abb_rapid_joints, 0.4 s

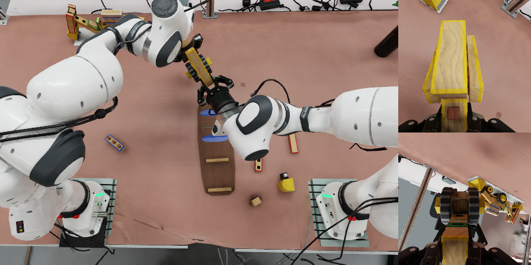R joints 56 5 7 -129 -116 138 -59, 399 23 308, 87 39 -32, -47 85 -25, 32. L joints -79 21 43 -107 -14 139 -61, 541 87 254, 28 -12 -95, 47 -85 25, 32. Camera -49 27 1057, 31 3 -95, 0 -100 -3
T_ROB_R: MoveAbsJ [56.4,5.0,6.6,-129.2,-115.9,137.7,-59.5], vmax, fine, tool0;
T_ROB_R: g_MoveTo 32.0;
T_ROB_L: MoveAbsJ [-79.2,21.3,43.1,-107.3,-14.3,139.3,-61.4], vmax, fine, tool0;
T_ROB_L: g_MoveTo 32.3;

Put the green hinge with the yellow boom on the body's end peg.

T_ROB_R: MoveAbsJ [55.9,5.7,6.8,-128.6,-116.2,137.8,-59.3], vmax, fine, tool0;
T_ROB_R: g_MoveTo 0.4;
T_ROB_L: g_MoveTo 0.0;
